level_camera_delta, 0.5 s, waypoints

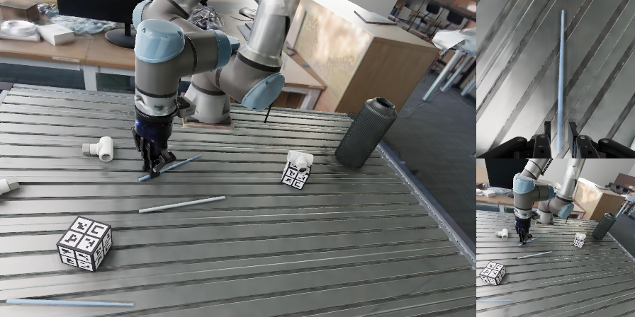R -86 495 487, 0 100 -1, 69 0 -72, 22. Camera 519, 15 64 75, 97 -23 0

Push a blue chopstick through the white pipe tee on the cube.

R501508501500500500501
